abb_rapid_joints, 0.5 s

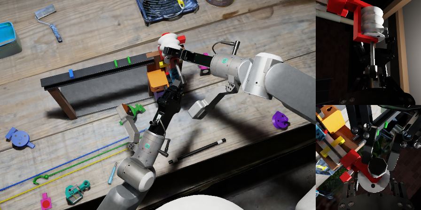R joints 95 66 -72 -114 -16 -12 53, 508 -146 404, 72 47 -51, 4 71 70, 56. L joints -20 10 47 -118 -130 -13 8, 424 -122 389, 65 -67 36, 1 49 87, 15. Camera 119 34 1067, 37 -12 -92, -31 -95 0
T_ROB_R: MoveAbsJ [94.6,65.8,-71.6,-113.6,-16.2,-12.1,52.5], vmax, fine, tool0;
T_ROB_R: g_MoveTo 55.7;
T_ROB_L: MoveAbsJ [-19.7,10.4,47.0,-118.1,-129.7,-12.9,7.7], vmax, fine, tool0;
T_ROB_L: g_MoveTo 15.1;

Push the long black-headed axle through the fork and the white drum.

T_ROB_R: g_MoveTo 15.1;
T_ROB_L: MoveAbsJ [-22.0,7.6,43.6,-112.1,-130.8,-8.8,8.1], vmax, fine, tool0;
T_ROB_L: g_MoveTo 0.0;
